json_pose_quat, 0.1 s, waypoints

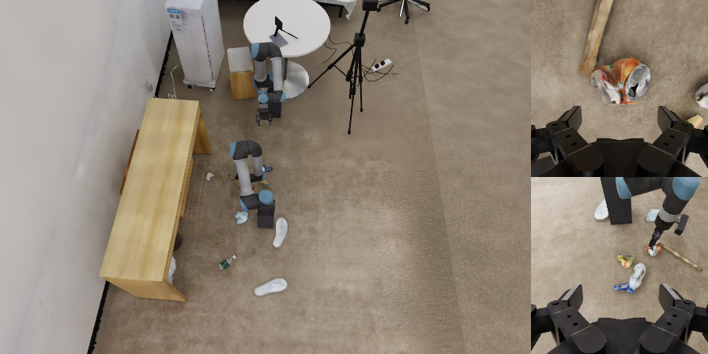R 63 -102 458, -11 71 -70, 99 3 -12, 85. L 177 308 87, -23 12 -97, -44 -90 0, 85. Camera -81 1750 3136, 3 -45 -89, -100 -7 0
{"right": {"position": [0.063, -0.102, 0.458], "rotation": [0.317, -0.658, -0.645, -0.227], "gripper": 0.085}, "left": {"position": [0.177, 0.308, 0.087], "rotation": [0.031, -0.966, 0.221, 0.127], "gripper": 0.085}}

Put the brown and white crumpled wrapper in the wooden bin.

{"right": {"rotation": [0.314, -0.657, -0.647, -0.227]}, "left": {"position": [0.173, 0.309, 0.072], "rotation": [0.028, -0.966, 0.222, 0.127]}}
